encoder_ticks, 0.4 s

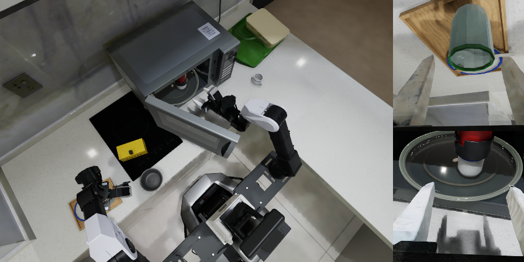R joints 8 130 -40 -80 -3 0, 506 -257 140, 98 10 -15, 10 -100 0, 76. L joints -4 135 -105 53 15 116, 425 355 86, 17 29 -94, -87 49 -1, 68. Camera 164 69 926, 26 -23 -94, -66 -75 0
2139,3524,1589,1139,2018,2053,76,1997,3581,853,2652,2213,3367,68

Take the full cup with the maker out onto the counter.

2141,3550,1571,1122,2014,2054,76,1997,3581,853,2652,2213,3367,68
